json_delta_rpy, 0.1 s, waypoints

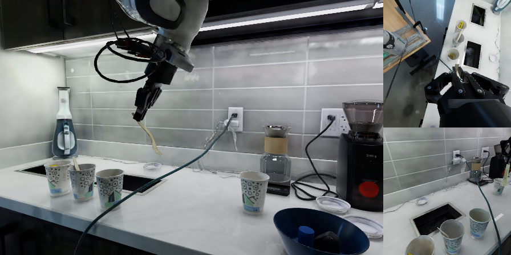R 448 186 299, -29 40 -87, 64 75 13, 11. Camera 254 -402 327, 52 85 -10, 85 -53 0

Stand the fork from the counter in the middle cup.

{"arm": {"position": {"x": -47.0, "y": 106.2, "z": 5.2}, "rotation": {"roll": 4.9, "pitch": 17.1, "yaw": -11.6}, "grip": 0.00}}
